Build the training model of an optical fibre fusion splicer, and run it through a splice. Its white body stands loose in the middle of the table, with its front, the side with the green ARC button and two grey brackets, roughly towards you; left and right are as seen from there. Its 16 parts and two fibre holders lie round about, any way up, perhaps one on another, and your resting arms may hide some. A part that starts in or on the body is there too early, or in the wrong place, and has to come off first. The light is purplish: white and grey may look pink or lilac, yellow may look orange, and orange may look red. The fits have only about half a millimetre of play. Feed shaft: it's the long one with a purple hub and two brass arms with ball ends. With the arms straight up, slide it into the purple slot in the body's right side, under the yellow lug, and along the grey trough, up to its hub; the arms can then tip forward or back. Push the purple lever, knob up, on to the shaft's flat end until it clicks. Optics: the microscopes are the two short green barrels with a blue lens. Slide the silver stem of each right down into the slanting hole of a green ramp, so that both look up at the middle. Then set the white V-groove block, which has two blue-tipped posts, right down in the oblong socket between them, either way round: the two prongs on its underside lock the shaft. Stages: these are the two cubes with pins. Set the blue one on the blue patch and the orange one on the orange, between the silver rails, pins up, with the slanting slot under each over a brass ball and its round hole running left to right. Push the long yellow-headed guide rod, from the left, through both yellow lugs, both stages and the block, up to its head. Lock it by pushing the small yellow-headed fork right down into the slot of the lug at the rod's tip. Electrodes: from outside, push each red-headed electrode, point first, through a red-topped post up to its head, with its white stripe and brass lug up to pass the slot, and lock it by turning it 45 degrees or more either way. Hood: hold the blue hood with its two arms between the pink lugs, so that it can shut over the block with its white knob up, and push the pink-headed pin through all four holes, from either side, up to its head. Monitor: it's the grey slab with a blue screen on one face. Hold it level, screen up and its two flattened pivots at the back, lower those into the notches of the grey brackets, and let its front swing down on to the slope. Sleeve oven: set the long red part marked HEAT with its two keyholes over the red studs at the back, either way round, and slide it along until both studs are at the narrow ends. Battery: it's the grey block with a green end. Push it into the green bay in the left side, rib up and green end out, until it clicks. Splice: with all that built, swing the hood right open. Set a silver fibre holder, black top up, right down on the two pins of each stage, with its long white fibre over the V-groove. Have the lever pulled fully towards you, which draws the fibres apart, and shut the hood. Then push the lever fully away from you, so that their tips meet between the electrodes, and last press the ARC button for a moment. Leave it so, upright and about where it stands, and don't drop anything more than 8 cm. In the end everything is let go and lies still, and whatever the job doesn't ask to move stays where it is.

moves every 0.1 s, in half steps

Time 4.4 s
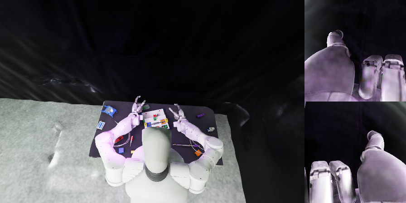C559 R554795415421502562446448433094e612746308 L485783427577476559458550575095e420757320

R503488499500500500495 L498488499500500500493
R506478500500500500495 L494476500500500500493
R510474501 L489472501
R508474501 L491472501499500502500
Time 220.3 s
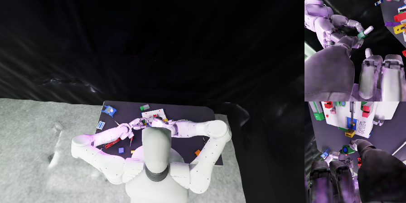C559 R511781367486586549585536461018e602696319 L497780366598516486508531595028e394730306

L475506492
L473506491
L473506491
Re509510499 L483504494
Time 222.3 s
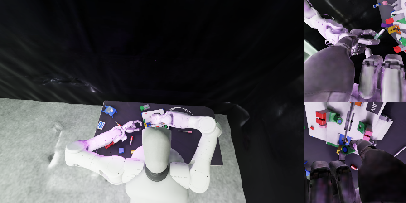C559 R515795378501595531596508474018e590699326 L483783361598516486508531595029e389729295

R503516510494494492500 L498504499
R502516511494494492500
R506520515493492489500
R506522515493492489500
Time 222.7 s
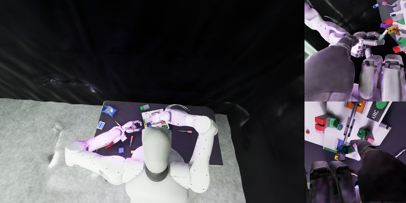C559 R516798381506596527598500479018e586701329 L482783361598516486508531595029e389729295

R504520512492492491500
R503516510492494491500
R504516508494494492500
R504516508496494494500
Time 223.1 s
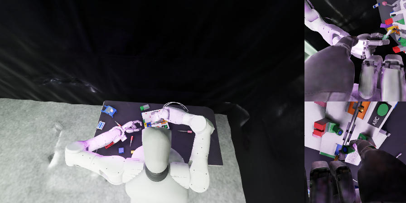C559 R516802383511597523598493483018e581704331 L482783361598516486508531595029e389729295

R502516505496496494500
R502514505496496494500
R502514505496496494500
R502512505496496494500e477504505
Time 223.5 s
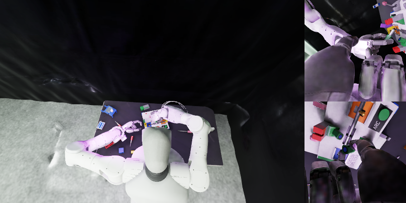C559 R517805384514597520598488487018e578707332 L482783361598516486508531595029e389729295

R501510503497496497500e480502504
R501508503497498497500
R503508503498498495500
R502508501
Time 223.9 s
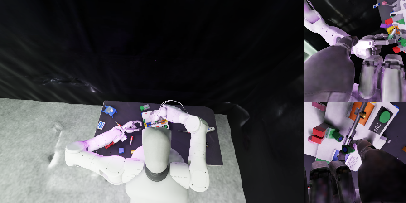C559 R517806385516597519598486489018e575708333 L482783361598516486508531595029e389729295

R503508497
R503508497
R503508497
R503506497
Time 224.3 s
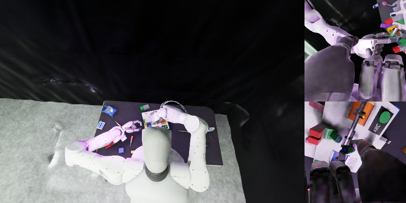C559 R517808384517597519598485489018e575708333 L482783361598516486508531595029e389729295

R501506496 Le498508493
R501508498 Le498508493
R503508497 L499502497
R503506497
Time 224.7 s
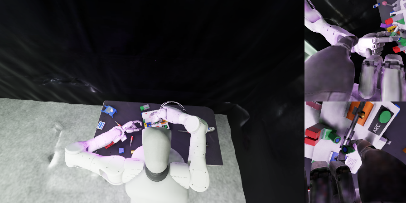C559 R518809384517597519598485489018e575709333 L482783361598516486508532595029e389730294

R501506498
R501506498
hold
hold
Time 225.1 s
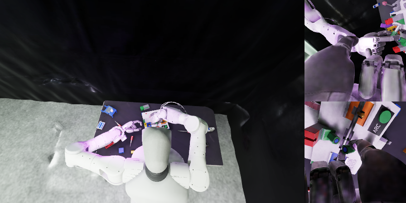C559 R518810383517597519598485489018e575709333 L482783361598516486508532595029e389730294

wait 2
R501504496
R502508494
R502508494499502497500
R502506494
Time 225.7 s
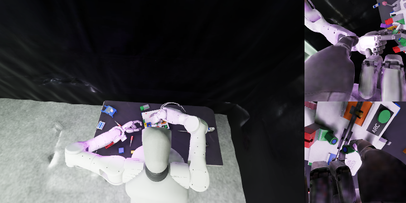C559 R518812382517597518598484489018e575710333 L482783361598516486508531595029e389730294

R500506494
R502506494
R502506494
R502506494
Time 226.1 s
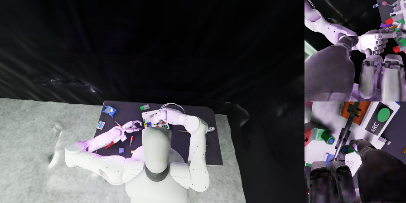C559 R518813381518597518598484488018e575710333 L482783361598516486508531595029e389730294

R502506494
R501504496
R501504496
R502504494
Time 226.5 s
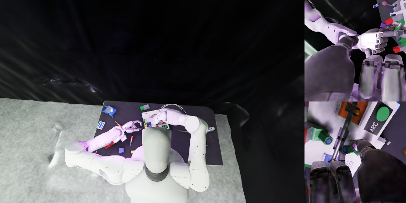C559 R518814380518597518598484488018e575710333 L482783361598516486508531595029e389730294

R502506494
R501506496
R501504496
R501504496
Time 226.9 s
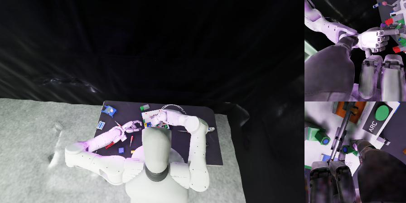C559 R519815379518597518598484489018e575710333 L482783361598516486508531595029e389730294

R502506494
R502506494
R502504494
R501504496
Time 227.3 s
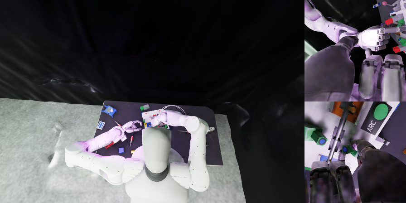C559 R519816378518597518598484488018e576710333 L482783361598516486508531595029e389730294

hold
hold
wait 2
R501502498500500500517
R501502498500500500517
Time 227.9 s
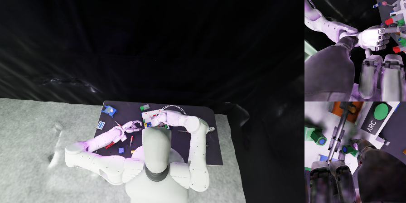C559 R519816378518597518598484488025e576710333 L482783361598516486508531595029e389730294

R501500498500500500507
hold
hold
hold
R497488501
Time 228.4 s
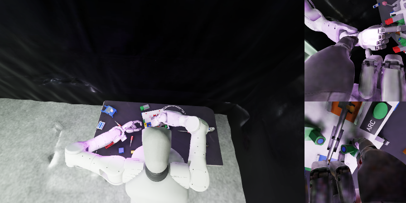C559 R519816378518597518598484488028e576710333 L482783361598516486508531595029e389730294

R496476499
R497482497
R497484497
R496476494
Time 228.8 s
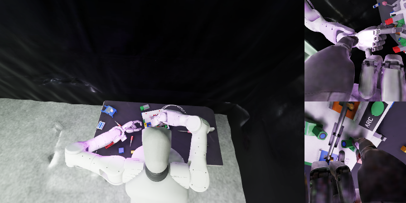C559 R518812377518597518598484488028e577707332 L482783361598516486508531595029e389730294

R495472496
R497476497
R499486497
R500496500
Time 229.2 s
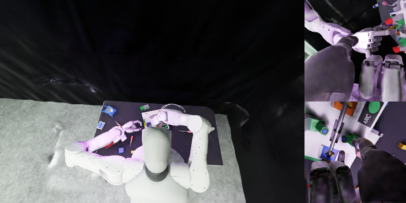C559 R518808376518597518598484488029e578704331 L482783361598516486508531595029e389730294

hold
hold
R509494503502506501500
R518490508504510501500
R523488514504512501500
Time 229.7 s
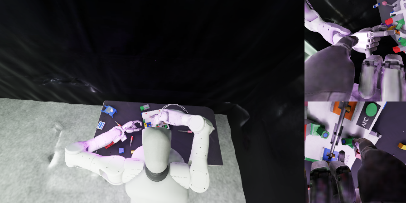C559 R520807377518596519597485483029e580703331 L482783361598516486508531595029e389730294

R523486512504514501500
R523486512504514499500
R518490510503510499500
R518492508502510501500
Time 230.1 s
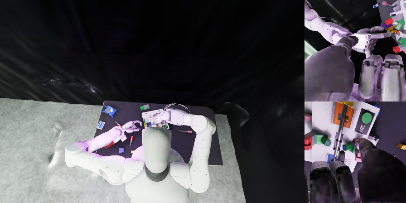C559 R525804380520596520596485474029e583701329 L482783361598516486508531595029e389730294

R522490510504512499500
R523490512504512499500
R523490512504512501500
R524490510504514499500
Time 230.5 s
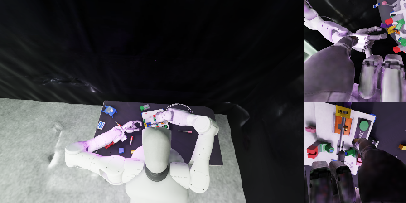C559 R529802382521595521593486467029e586699328 L482783361598516486508531595029e389730294

R518490508504512499500
R521494507504510499500
R525496508504512499500
R527496509504512499500
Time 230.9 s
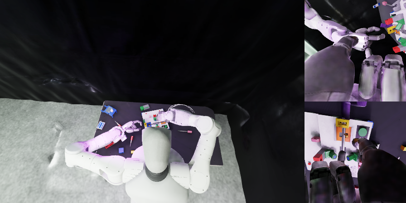C559 R534801384524594522589487457029e589698327 L482783361598516486508531595029e389730294

R527494509503512499500
R527494509503512499500
R525496508504510499500
R525498506504510499500
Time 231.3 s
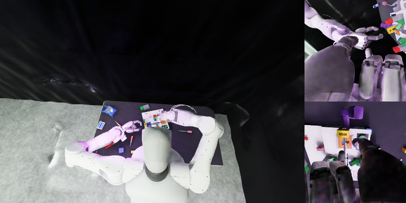C559 R540800385527594522585488449029e592697325 L482783361598516486508531595029e389730294

R526500505505512498500e504490495
R528500505505512498500e504490495
R527500507503510497500
R527500507503510497500
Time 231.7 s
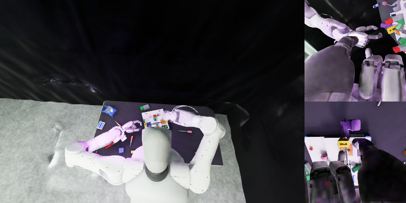C559 R546800387531592523581487442029e593695324 L482783361598516486508531595029e389730294

R525500506504510499500
R520500505504508499500
R520500503503508497500
R525502502503510497500
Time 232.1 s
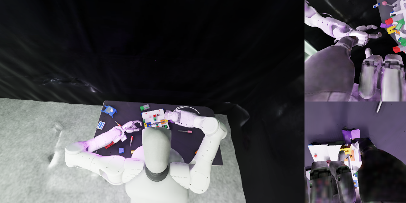C559 R551801388534591523576488437029e595695323 L482783361598516486508531595029e389730294

R528502503503510499500
R528502503503510497500
R527502503505510498500
R527502503505508498500
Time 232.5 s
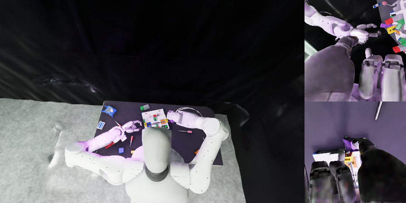C559 R557801388537590523571489431029e597695322 L482783361598516486508531595029e389730294

R528502503503508497500
R516500503503506499500
R516500501503506499500
R523502500503508497500
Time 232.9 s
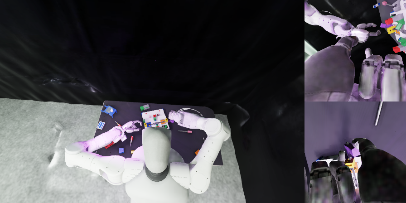C559 R561801389540589523567489427029e599695321 L482783361598516486508531595029e389730294

R527502501503508497500
R527502501503508497500
R527502501504508495500
R527504501503508497500
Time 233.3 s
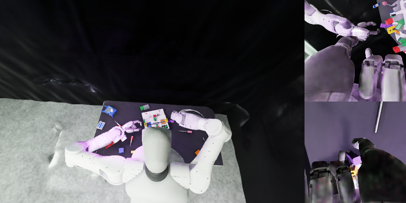C559 R567802389544587523563489423029e601695320 L482783361598516486508531595029e389730294

R527504501503510497500
R523502500503508497500
R522502499503506497500
R526502498503508497500
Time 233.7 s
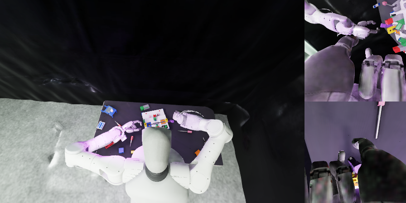C559 R572803389547586522558489419029e602696319 L482783361598516486508531595029e389730294

R526504498503508497500
R528504499504508495500
R528504497504508495500
R527504496503506497500
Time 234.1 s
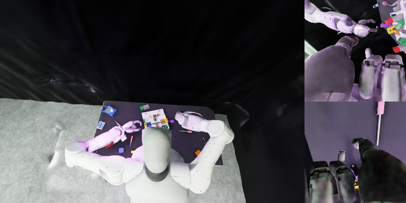C559 R578803388551583522553490416029e603696318 L482783361598516486508531595029e389730294

R526504498503506497500
R523502500503506497500
R524502498504508495500
R527504496504508495500
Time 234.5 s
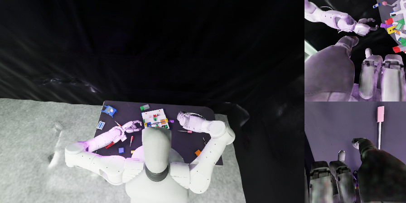C559 R584804388555581521548491413029e605697317 L482783361598516486508531595029e389730294

R527504494503506497500
R527504494504506495500
R527504496504508495500
R527504496501508496500
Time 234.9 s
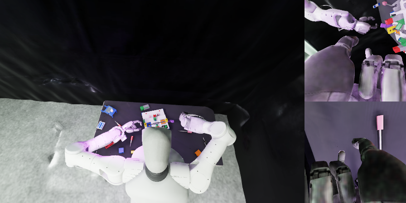C559 R590805387558579520543491410029e607697317 L482783361598516486508531595029e389730294

R527504494502506494500
R523502495504506495500
R523504495503506497500
R525504494503506497500
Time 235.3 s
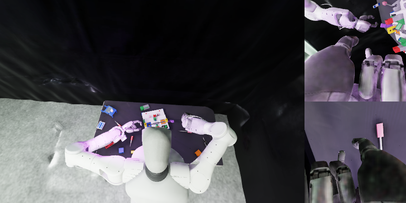C559 R595806386562576519538492408029e608698316 L482783361598516486508531595029e389730294

R528504493502506494500
R527504494502506494500
R525504494504506495500
R525504494504506495500e518516489
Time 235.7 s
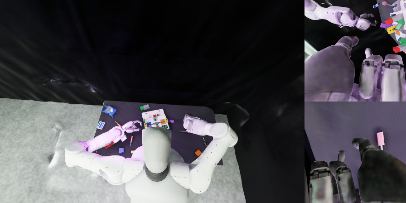C559 R601807384566573518534492406029e609699315 L482783361598516486508531595029e389730294

R527504494504506495500e521518488
R525504494504506495500
R523504493502506494500
R524506491502506494500
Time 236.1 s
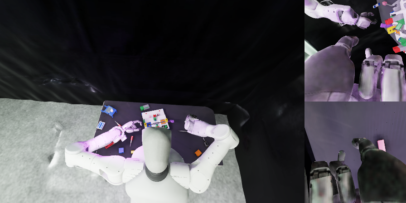C559 R606808383569570517530493405029e612702313 L482783361598516486508531595029e389730294

R526506492502506494500
R526506492502506494500e519518487
R526506492504506495500e522520484
R527506490504506495500
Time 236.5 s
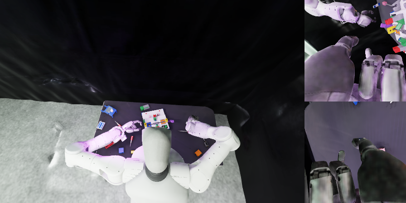C559 R611809381573567515526494404029e615704312 L482783361598516486508531595029e389730294

R526506492502506494500
R523504493501506496500
R522504493504506495500e518518485
R524506491504506493500e520524484
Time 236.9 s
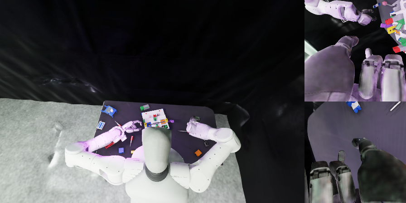C559 R617810379576563513521495402029e617707310 L482783361598516486508531595029e389730294

R527510488502506494500
R525506489502504494500
R525506489502504494500
R527506490502506494500e518524483
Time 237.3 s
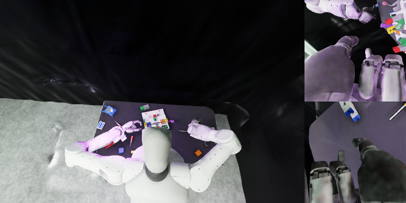C559 R622811377579560512517496402029e619709309 L482783361598516486508531595029e389730294

R525506489502506494500e520528479
R523508489502506494500
R519506494504504495500
R520506492501504496500
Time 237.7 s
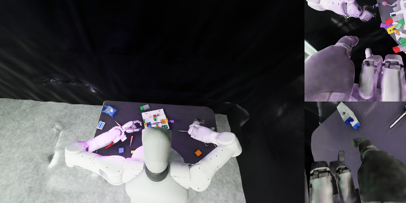C559 R627813375582556509513497401029e622714306 L482783361598516486508531595029e389730294

R517504493501504496500e515522480
R515504494e518526477
R517506489501504496500
R513504494
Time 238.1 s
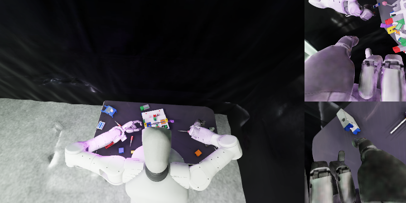C559 R630813374584554508511498401029e624718302 L482783361598516486508531595029e389730294

R512504496
R510502497501502498500e510518484
R508502496e510522482
R511506493501502498500
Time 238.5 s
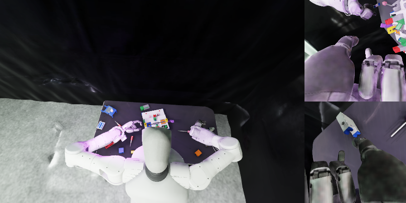C559 R632814373584553507510499400029e625720300 L482783361598516486508531595029e389730294

R510502497
R507502498501502498500
R507502498
R505502498501502498500e506514489
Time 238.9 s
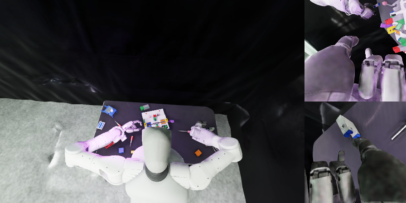C559 R634814373585552507509499400029e625720300 L482783361598516486508531595029e389730294

R506500496e506516487
R508504494501502498500
R507502498
R505502498
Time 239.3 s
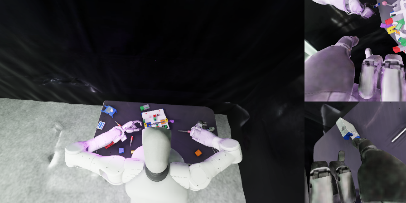C559 R635815372586551506508500400029e626723298 L482783361598516486508531595029e389730294

R507502498501502498500
R507502498
R503500499
Re503508492
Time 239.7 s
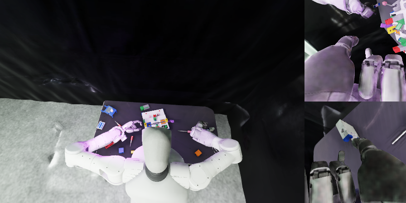C559 R636815372586550506507500400029e626723298 L482783361598516486508531595029e389730294

Re503508492
R501502496
hold
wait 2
R512506502
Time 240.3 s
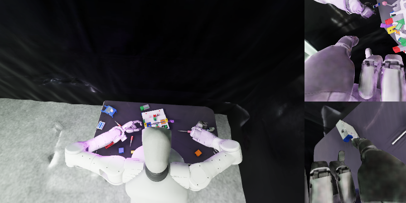C559 R637815372586550506507500400029e627724297 L482783361598516486508531595029e389730294

R523512501
R523514501498498499500
R523514501
R513508500
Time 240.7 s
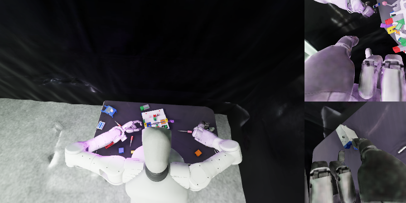C559 R642818372587550506507499400029e627725297 L482783361598516486508531595029e389730294

R512508502
R518512502
R518512502
R508508501
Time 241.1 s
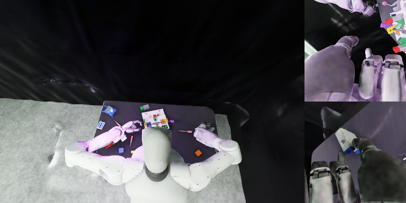C559 R645820372587550506507499400029e627725298 L482783361598516486508531595029e389730294

R506506500
R510506501
R506504502499498502483
R499502502499498502483
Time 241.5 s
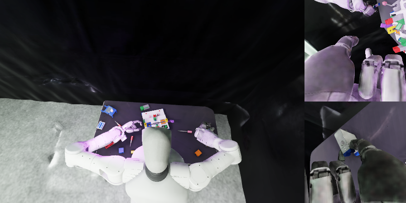C559 R647821372586550506508499400019e626726298 L482783361598516486508531595029e389730294

R500500500500500500494
hold
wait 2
R500488500
R500476500
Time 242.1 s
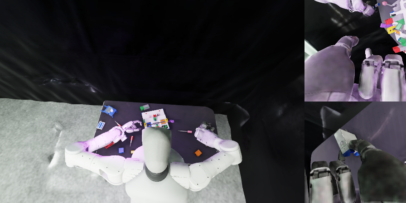C559 R646819372586550506508499400018e627725297 L482783361598516486508531595029e389730294

R501472503
R502472501
R500472500
R500474500e503476497
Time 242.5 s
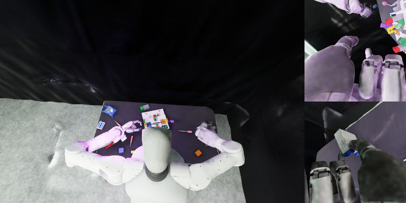C559 R646814372586550506508499400018e628722295 L482783361598516486508531595029e389730294

R502484501e499482502
R501494504
R499500502
hold
R490492503501500503500
